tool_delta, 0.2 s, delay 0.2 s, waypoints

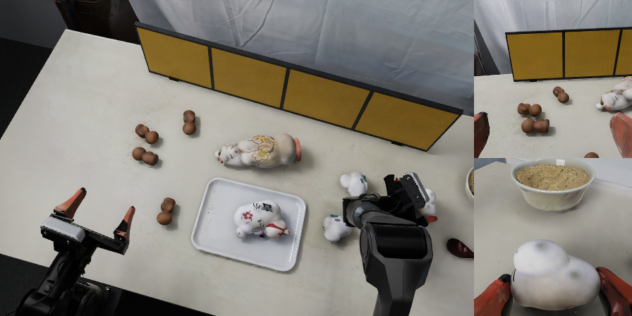R 458 948 327, 88 42 22, 26 -4 -97, 72. L -268 784 271, 34 13 93, 94 5 -35, 100. Camera 985, 0 90 43, 100 0 0

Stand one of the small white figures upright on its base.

R494502504499503499498
